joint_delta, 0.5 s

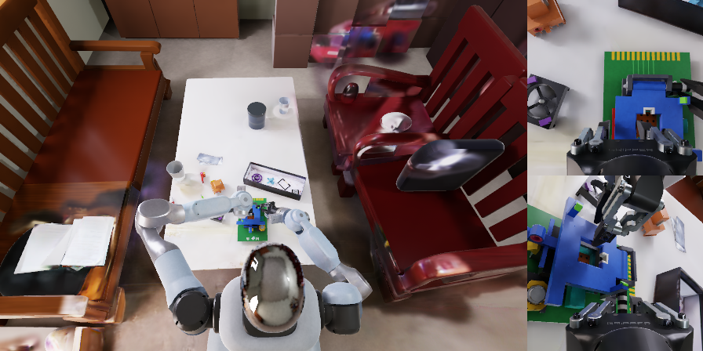R joints -41 66 -6 98 -39 -18 -46, 547 3 65, 56 49 -67, 77 -1 64, 19. L joints 152 58 -99 -97 -151 16 -62, 497 93 71, 23 0 -97, 0 -100 0, 39. Camera -90 32 1383, 53 -3 -85, -3 -100 2

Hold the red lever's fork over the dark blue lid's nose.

R473454525580515475470499 L461480483453458503463501
